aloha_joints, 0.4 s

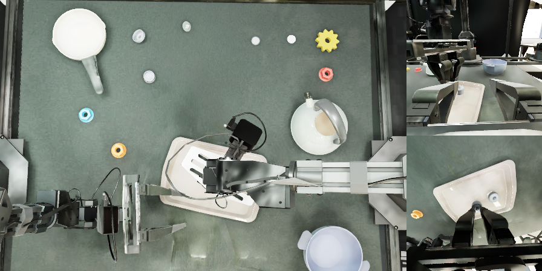R joints -1 22 5 -1 63 120, 6 -31 56, 0 0 -100, -51 -86 0, 8. L joints -16 28 57 -16 -89 2, -54 40 95, 1 -100 8, -100 -1 0, 51. Camera 7 17 856, 11 -3 -99, 0 -100 3
[-0.286, 0.491, 0.997, -0.272, -1.548, 0.036, 0.99, -0.013, 0.377, 0.085, -0.011, 1.102, 2.088, 0.15]

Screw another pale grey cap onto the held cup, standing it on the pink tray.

[-0.286, 0.491, 0.997, -0.272, -1.548, 0.036, 1.00, -0.015, 0.392, 0.106, -0.011, 1.068, 2.085, 0.00]
